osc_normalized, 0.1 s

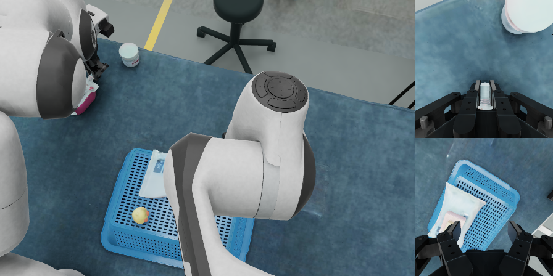R 278 -61 266, -6 11 -99, -85 -53 -1, 67. L 581 392 26, 0 0 -100, -34 -94 0, 13. Camera 18 -76 1033, 40 10 -91, 24 -97 0

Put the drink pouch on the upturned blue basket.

[0.012, -0.045, 0.007, -0.003, -0.005, -0.016, -0.59, 0.003, -0.001, 0.033, 0.000, 0.000, 0.000, 1.00]
